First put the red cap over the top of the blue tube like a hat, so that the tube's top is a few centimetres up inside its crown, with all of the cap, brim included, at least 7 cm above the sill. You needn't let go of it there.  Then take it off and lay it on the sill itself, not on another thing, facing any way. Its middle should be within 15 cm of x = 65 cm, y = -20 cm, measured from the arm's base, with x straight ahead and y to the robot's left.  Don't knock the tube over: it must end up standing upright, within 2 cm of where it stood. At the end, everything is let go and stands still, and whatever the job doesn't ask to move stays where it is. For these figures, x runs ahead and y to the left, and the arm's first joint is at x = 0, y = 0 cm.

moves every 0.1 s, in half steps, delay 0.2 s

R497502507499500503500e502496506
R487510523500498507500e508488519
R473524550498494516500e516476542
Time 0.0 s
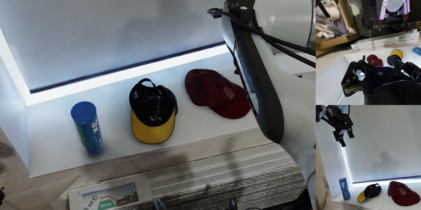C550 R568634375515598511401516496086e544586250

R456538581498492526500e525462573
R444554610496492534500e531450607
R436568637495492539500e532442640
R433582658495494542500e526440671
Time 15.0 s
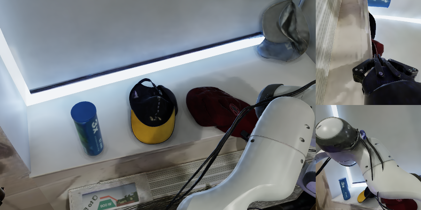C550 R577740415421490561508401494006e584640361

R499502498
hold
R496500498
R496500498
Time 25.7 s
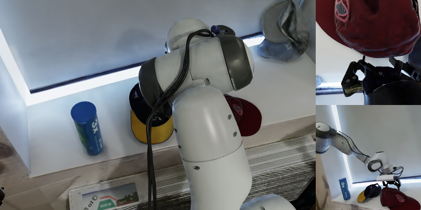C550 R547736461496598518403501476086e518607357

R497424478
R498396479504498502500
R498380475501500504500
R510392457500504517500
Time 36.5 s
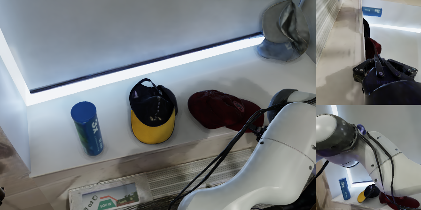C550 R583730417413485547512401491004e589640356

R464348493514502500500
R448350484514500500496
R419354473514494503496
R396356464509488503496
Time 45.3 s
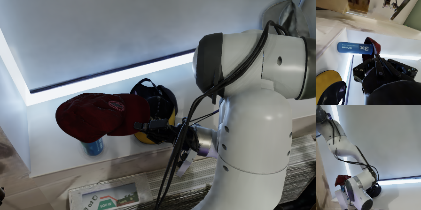C550 R483694389402482512516402486003e543593347

R499512498
R499506498
hold
R498498497
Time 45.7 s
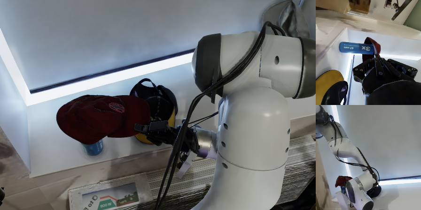C550 R483697389402482512516402485003e543595349

R498496497
R498496497
R498498497
hold
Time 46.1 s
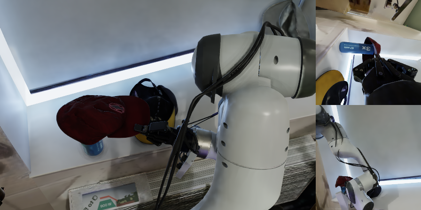C550 R483697389402482512516402485003e543595350

hold
hold
hold
hold
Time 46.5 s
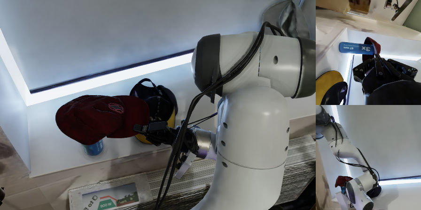C550 R482697389402481512517403484003e543595350

hold
R502476499
R503454501
R503420501
R502392499
R508374497
R515366494495504496496
R540388499494506494496
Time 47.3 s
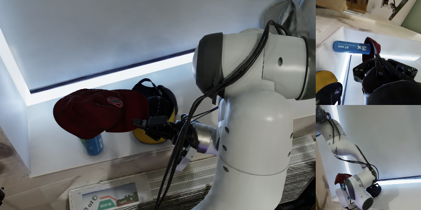C550 R482689390403479511519403483003e543591345

R562412502496508493496
R556446501496508493496
R567474503494508494496
R575492505494506494496
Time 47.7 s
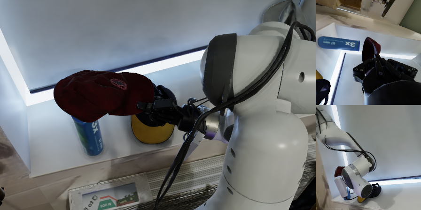C550 R487672393403479513519403482003e544582331

R588500508494506494496
R570498508495504496496
R574496513
R578496515494500499496
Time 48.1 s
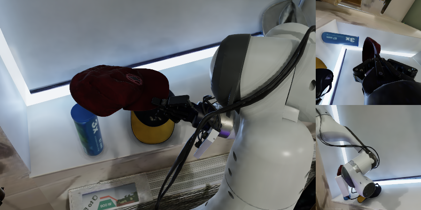C550 R498671394404481518516403482003e547581327

R588500520494502499496
R574502517
R579504517496500501496
R582504517496500501496
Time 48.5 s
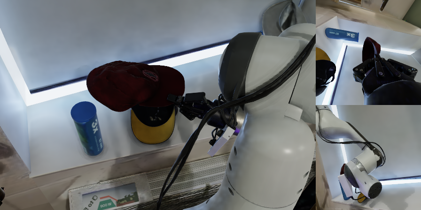C550 R509670397404481522515403481003e550581328

R591504521494500499496
R574506517
R577510518494500499496
R580514518494502499496
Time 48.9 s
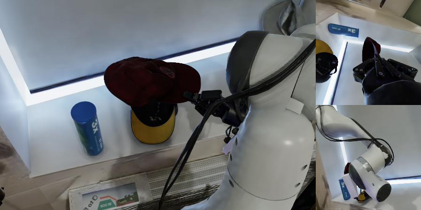C550 R521670400405481525515403481003e553583331

R589518522494502499496
R572516514
R573524516494500499496
R573532516496502501496
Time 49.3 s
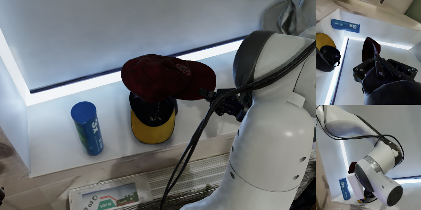C550 R532671404406481529514403480003e557586335

R583540519496504501496
R565534514
R569540516497502499496
R570546518499504498496
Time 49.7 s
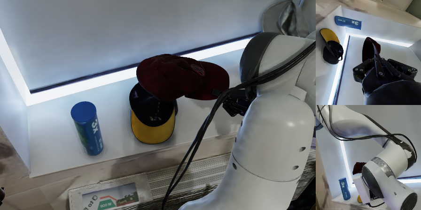C550 R543675406408481533513403481003e561590339

R578552522499506498496
R566542518
R568544522500508500496
R572546524500508500496
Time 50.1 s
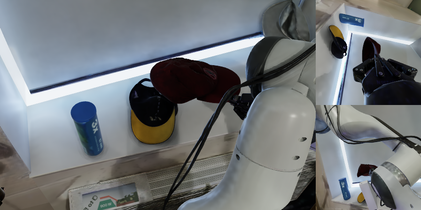C550 R552681409409481536512403481003e566596344

R579550528500510500496
R566542523500508500496
R568544522500506500496
R571548522500506500496
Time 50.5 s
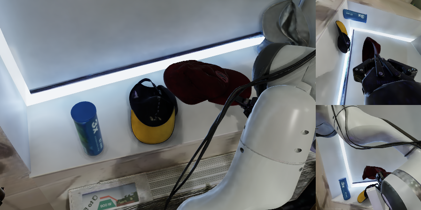C550 R562688411411482541511402481003e571603348

R577554525500508500496
R562542521
R556554518496504501496
R552564516493502500496
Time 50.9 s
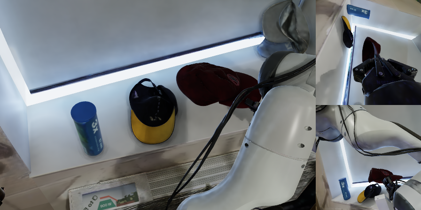C550 R572694414413482545510402480003e576610352

R547568516491502501496
R541580514487500502496
R534590511482498502496
R527588508482498502496
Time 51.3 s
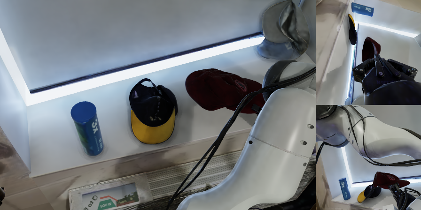C550 R579703415414484548509402482003e580618354

R520588508482498502496
R517584510484498501496
R514574510486498500496
R512564511490498500496
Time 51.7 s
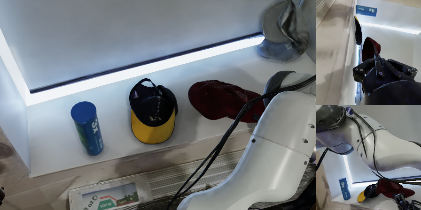C550 R582715414414486549510401488003e584627356

R511554512493498500496
R510546515493500500496
R509538513494500499496
R509528513
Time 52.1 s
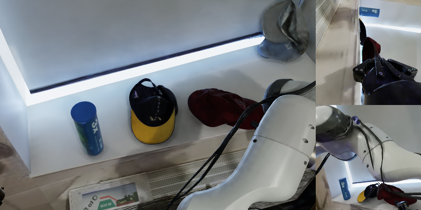C550 R582724414413487548511401491003e585634358

R508526512
R508524512
R508526512
R508528512
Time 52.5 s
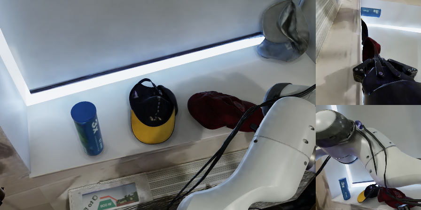C550 R582727414413487548511401492003e586637358

R507526510
R507524510
R507520510
R507518510
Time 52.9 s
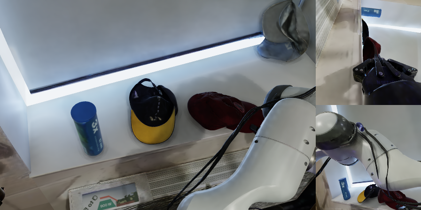C550 R583729414413486548511401492003e587639358

R507516510
R506514508
R506514508494500499496
R504512507
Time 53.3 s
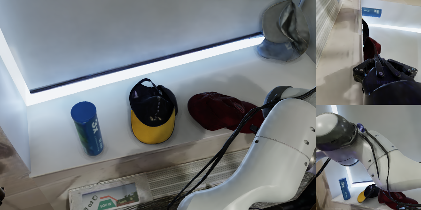C550 R583730415413486548511401492003e587640358

R503510505
R502508503
R499506503
R499506503
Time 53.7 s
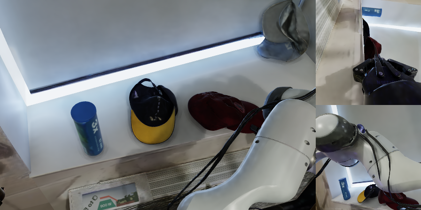C550 R583731415413487548511401493004e587640358

R498504501
R500508500499500498540
R500510500499500498540
R497512499500500500540
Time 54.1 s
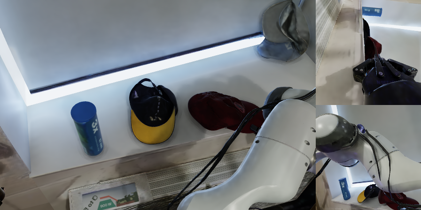C550 R584731416413488548511401494005e587641358

R495504496504498502540
R495502496505498504540
R495502496505498504540
R497502495504498502540
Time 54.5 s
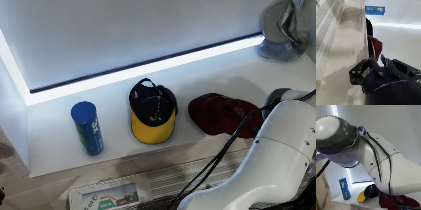C550 R584736416414491549508400496035e588642358

R497502495504498499538
R501502494503498498530
R501500494501498494522
R513498487500498493513
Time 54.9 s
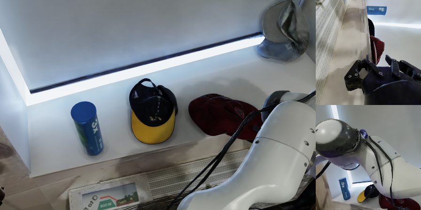C550 R584739416413492550508400498068e588644359

R523494477499498491505
R541482465498496489500
R552474455498496489500
R539470461500494493500
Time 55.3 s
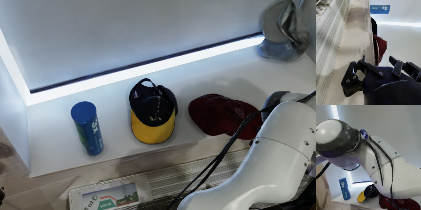C550 R587742416414497551503400500086e588644358

R538450460500492493500
R537434458499492496500
R534418458499492496500
R531406460501492497500
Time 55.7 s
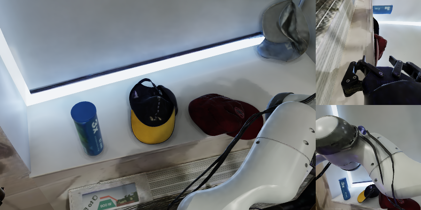C550 R595742412414504552497400502086e589643357

R515418466503494501500
R498434472502494503500
R485450474503494505500
R477460477504494507500
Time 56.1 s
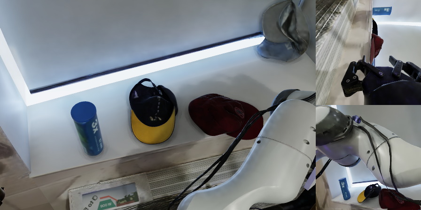C550 R602735409414508551493400504086e590638355

R477464477504494507500
R477462477504494507500
R483468482505496504500
R489476488
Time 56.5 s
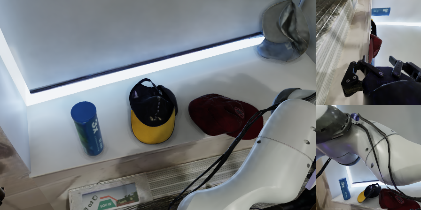C550 R601733408414507550494400504086e590637355

R496486493
R498494497
hold
R498504501
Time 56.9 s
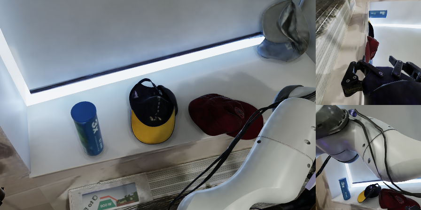C550 R600729406413505549496400502086e590634355

R498506501
R500506500
R501506502
R503506501
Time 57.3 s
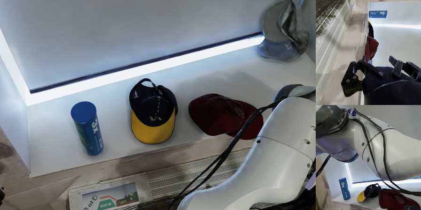C550 R599729406413505549495400502086e589634355

R503506501
R503504501
R503504501
R503504501
R501504502
R501504502
R501504502
R501502502
hold
R502502503
R502500503
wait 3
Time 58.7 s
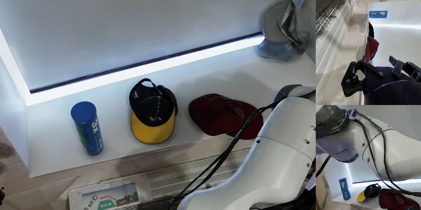C550 R600729406413505549495400502086e589634355

hold
hold
hold
hold
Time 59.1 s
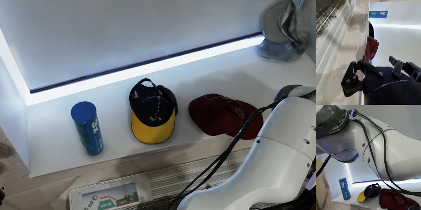C550 R600729406413505549495400502086e589634355

hold
hold
hold
hold
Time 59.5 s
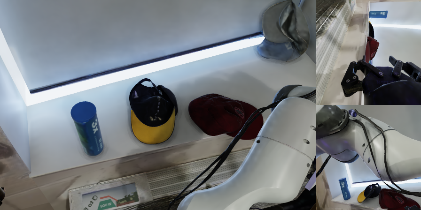C550 R600730406413505549495400502086e589634355

done
